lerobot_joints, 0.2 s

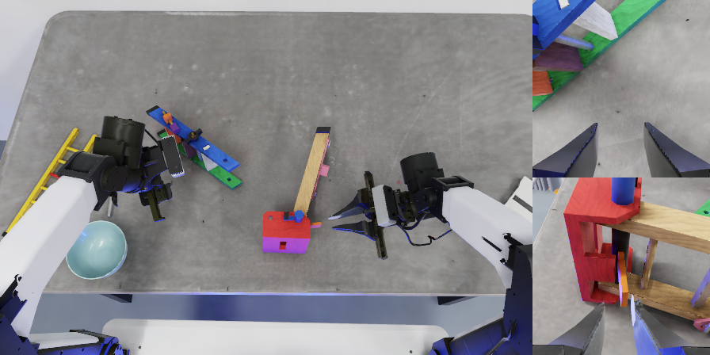R joints 8 95 49 -34 -59 -82, 260 -118 84, -6 86 -51, 100 8 1, 17. L joints -11 83 60 -40 6 63, 337 222 117, 39 -18 -90, -90 -29 -33, 29. Camera 13 15 839, 41 1 -91, 2 -100 0
{"right_j1.pos": 8.4, "right_j2.pos": 95.1, "right_j3.pos": 48.8, "right_j4.pos": -33.5, "right_j5.pos": -59.2, "right_j6.pos": -81.6, "right_grip.pos": 19, "left_j1.pos": -11.4, "left_j2.pos": 83.4, "left_j3.pos": 60.2, "left_j4.pos": -39.6, "left_j5.pos": 6.0, "left_j6.pos": 62.8, "left_grip.pos": 32}

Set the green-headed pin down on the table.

{"right_j1.pos": 8.4, "right_j2.pos": 95.1, "right_j3.pos": 48.8, "right_j4.pos": -33.5, "right_j5.pos": -59.2, "right_j6.pos": -81.6, "right_grip.pos": 19, "left_j1.pos": -5.6, "left_j2.pos": 78.2, "left_j3.pos": 52.2, "left_j4.pos": -30.8, "left_j5.pos": 8.6, "left_j6.pos": 51.9, "left_grip.pos": 34}
